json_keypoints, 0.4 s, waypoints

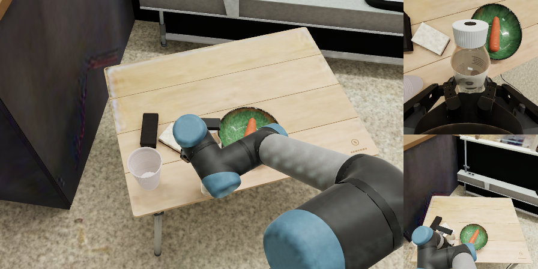R 390 140 115, 16 -25 -95, -45 -88 16, 59. Camera -150 356 1171, 51 -18 -84, -33 -94 0
{"arm": {"points": [370.8, 171.0, 229.6, 407.8, 175.4, 108.8, 372.3, 105.4, 121.5]}}

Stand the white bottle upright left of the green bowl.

{"arm": {"points": [348.9, 194.8, 222.2, 407.4, 162.3, 120.5, 383.7, 130.1, 125.2]}}
